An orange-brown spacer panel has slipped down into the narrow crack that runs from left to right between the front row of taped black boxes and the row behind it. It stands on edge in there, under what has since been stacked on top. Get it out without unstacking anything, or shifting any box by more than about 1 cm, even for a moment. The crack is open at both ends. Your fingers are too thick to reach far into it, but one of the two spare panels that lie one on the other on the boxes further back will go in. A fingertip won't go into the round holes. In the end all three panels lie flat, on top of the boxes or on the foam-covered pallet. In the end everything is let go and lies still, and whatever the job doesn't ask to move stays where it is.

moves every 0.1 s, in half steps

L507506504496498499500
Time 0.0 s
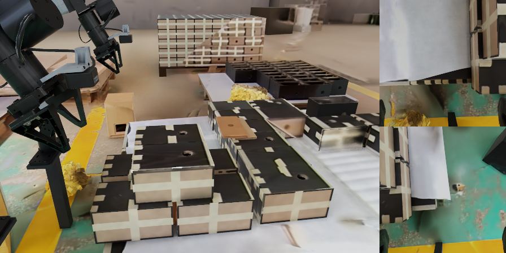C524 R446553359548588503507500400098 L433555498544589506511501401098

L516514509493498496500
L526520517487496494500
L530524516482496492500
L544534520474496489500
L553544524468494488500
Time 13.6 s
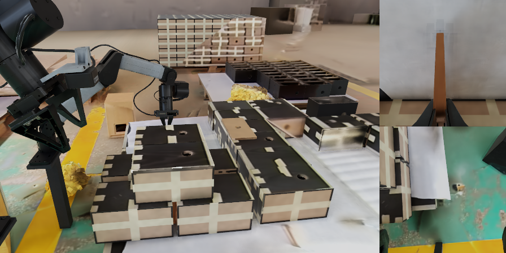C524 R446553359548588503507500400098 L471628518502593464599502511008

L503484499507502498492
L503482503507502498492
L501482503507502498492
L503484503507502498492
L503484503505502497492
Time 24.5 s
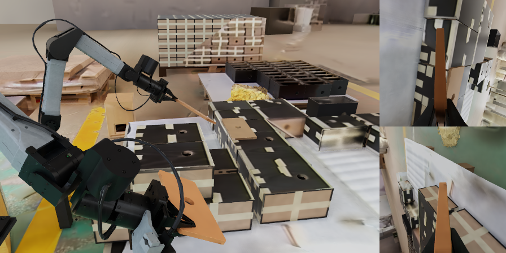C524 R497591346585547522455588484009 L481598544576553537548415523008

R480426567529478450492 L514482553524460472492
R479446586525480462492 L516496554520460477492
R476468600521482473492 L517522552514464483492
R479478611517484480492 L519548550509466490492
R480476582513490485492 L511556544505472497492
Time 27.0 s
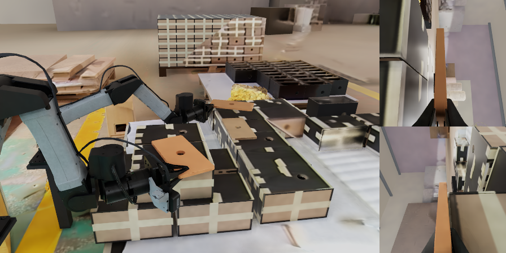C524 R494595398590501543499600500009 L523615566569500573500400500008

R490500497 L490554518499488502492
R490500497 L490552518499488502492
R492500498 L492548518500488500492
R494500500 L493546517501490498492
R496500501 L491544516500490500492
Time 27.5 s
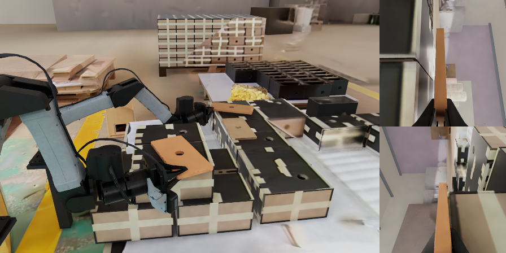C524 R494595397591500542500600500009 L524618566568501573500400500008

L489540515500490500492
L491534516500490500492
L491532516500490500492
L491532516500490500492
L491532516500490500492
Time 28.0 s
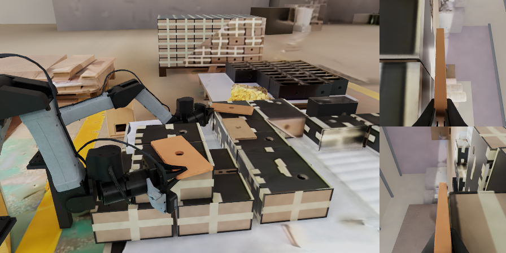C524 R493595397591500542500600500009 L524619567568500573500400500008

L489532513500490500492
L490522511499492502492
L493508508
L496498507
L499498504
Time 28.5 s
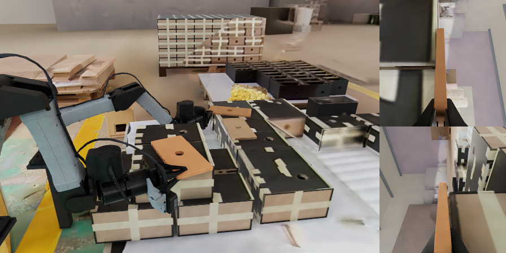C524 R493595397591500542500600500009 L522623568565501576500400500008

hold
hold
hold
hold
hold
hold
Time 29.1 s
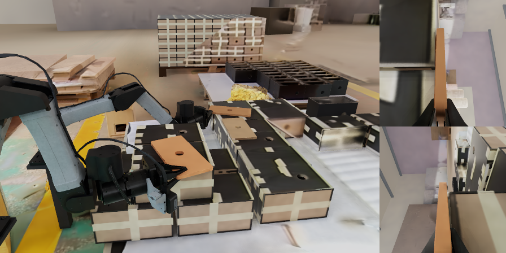C524 R493595397591500542500600500009 L522623568565501576501400500008

R500498500500500500540 L500500500500502500540
R500498500500500500540 L500500500500502500540
R502494501500500500538 L501500498500502500540
R504490499501500498513 L501502498500502500525
R504488499501500498506 L501502498500500500517
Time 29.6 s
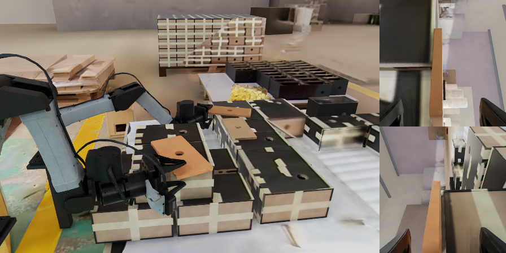C524 R493597397591502542498600499060 L522623568565501576500400500069

R504486499 L501502498500500500505
R504486499
R504486499
R504490499
R499492485 L489502488
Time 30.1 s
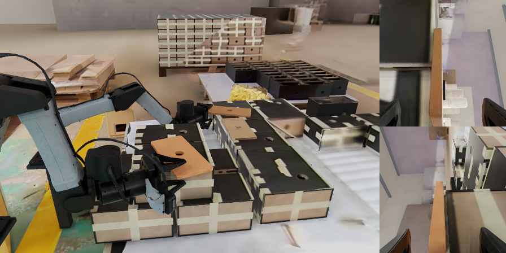C524 R493596397591501542499600499060 L522622568565500576499400500071

R491494468 L478502476
R483496455 L466512464
R477504442 L465496457
R474510450 L478460457
R474506462 L485436463504500495500
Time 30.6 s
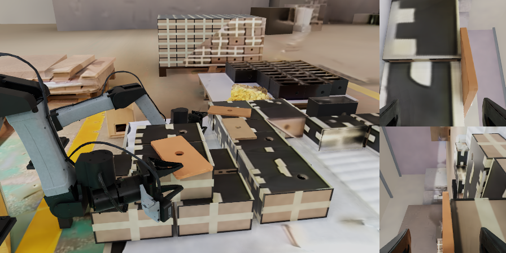C524 R491594389591500542500600499060 L516630562566503575503400501071

R478502470 L486432472504498493500
R481498475 L484444478
R482500477 L485456482
R484506478 L487462483
R484508478 L487460481
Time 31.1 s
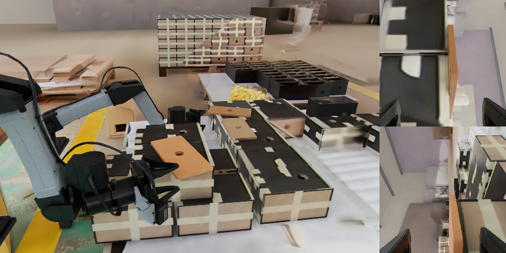C524 R489592385590499543502600499060 L513627558566502576502400501071

R484510478 L487454481
R483510480 L489452482
R487514483 L494454486
R489516488 L495458490
R492516493 L496462492
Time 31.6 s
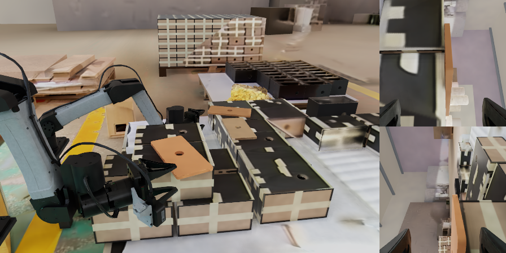C524 R488591383590498543502600499060 L512626557566501576501400501071

R492516493 L496462492
R492516491 L496460492
R492516491 L496460492
R494514494 L500464494
R497510495 L501476496
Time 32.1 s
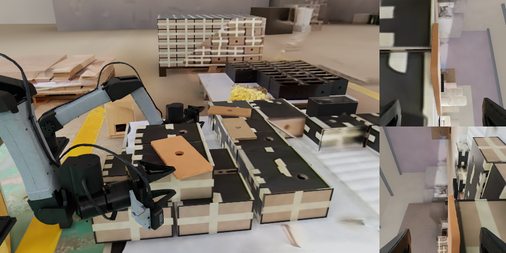C524 R487592382590500543500600499060 L512621556565499576500400499071

R499506497 L498496499
L496508501
L497510501
L499506502
hold
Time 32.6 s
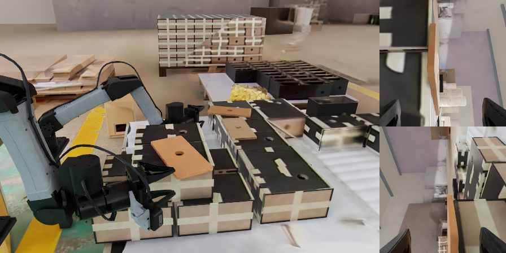C524 R487592382590500543500600500060 L512621556565500576500400499071

hold
hold
hold
hold
hold
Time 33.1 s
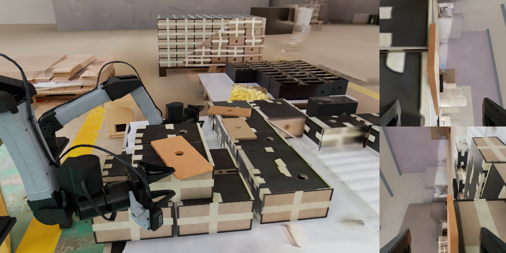C524 R487593382590500543500600500060 L512621556565500576500400499071

hold
hold
hold
hold
hold
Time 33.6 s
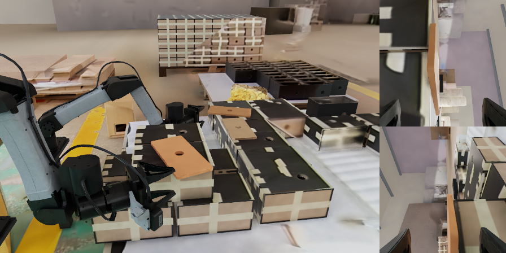C524 R487593382590500543500600500060 L512621556565500576500400499071

done
